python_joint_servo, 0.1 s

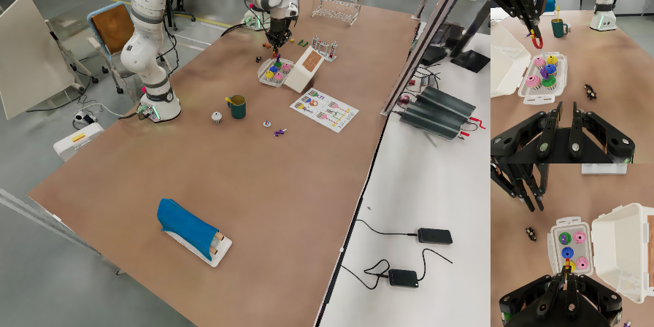R joints 22 26 37 -106 -16 126 -18, 355 5 160, -1 2 -100, 100 -10 -1, 8. L joints -20 1 -23 -158 -103 148 148, 272 186 82, -3 -68 -73, -100 4 0, 26. Camera 861 -1148 858, -32 50 -81, 86 50 -3
right.servo_j([0.381, 0.453, 0.647, -1.842, -0.287, 2.200, -0.319])
right.gripper.move(0.008)
left.servo_j([-0.352, 0.014, -0.407, -2.752, -1.806, 2.591, 2.581])
left.gripper.move(0.026)

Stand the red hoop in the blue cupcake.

right.servo_j([0.415, 0.539, 0.646, -1.770, -0.319, 2.162, -0.384])
right.gripper.move(0.000)
left.gripper.move(0.025)
